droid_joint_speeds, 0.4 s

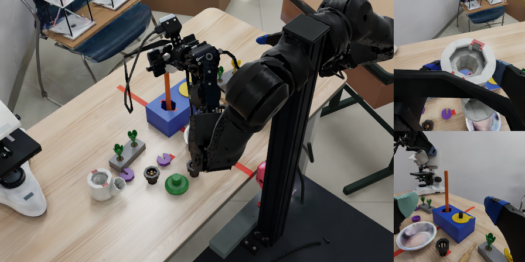R joints -21 51 -18 71 18 28 80, 231 -199 231, 71 67 24, 69 -73 0, 90. L joints -23 -12 29 122 -6 25 70, 360 50 305, 85 -20 -48, -22 -97 0, 64. Camera -372 735 1126, 45 -50 -74, -74 -67 0

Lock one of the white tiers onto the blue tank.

[0.00, 0.00, 0.00, 0.00, 0.00, 0.00, 0.00, 0.10, -0.25, 0.20, 0.07, -0.24, 0.04, -0.02, 0.05, 0.77]
